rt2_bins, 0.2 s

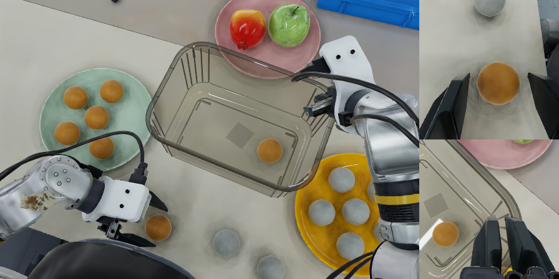R 397 -102 119, 44 40 -80, 67 -74 0, 7. L 153 71 38, 1 -76 -65, -100 -5 3, 51. Camera 68 -43 695, 35 12 -93, 33 -94 0

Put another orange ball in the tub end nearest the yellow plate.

0 128 128 128 128 128 128 255 128 126 123 128 128 128 92
